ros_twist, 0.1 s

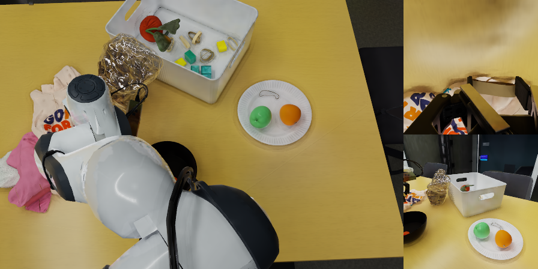R 390 220 89, 4 17 -99, -97 23 0, 55. Camera -2 -5 1014, 40 -5 -92, -14 -99 0

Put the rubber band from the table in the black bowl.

twist: {linear: {x: -0.018, y: -0.048, z: 0.083}, angular: {x: 0.00, y: 0.00, z: 0.00}}
gripper: {position: 0.015}
